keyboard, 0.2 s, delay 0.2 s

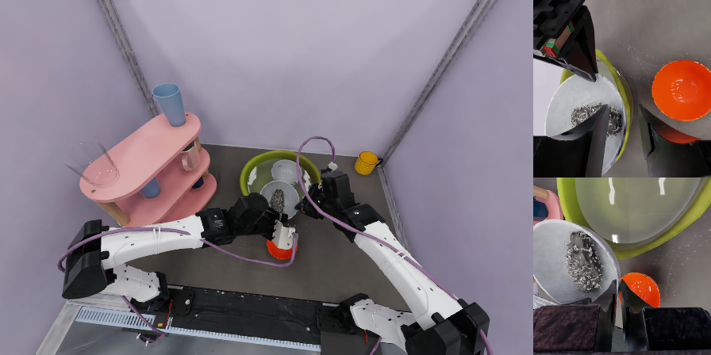R 123 622 368, -34 67 66, 84 53 -11, 4. L 61 627 316, 81 52 27, -16 64 -75, 34. Camera 827, 2 79 62, 100 -2 0

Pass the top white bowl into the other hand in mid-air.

R> x4 L> f1 x1
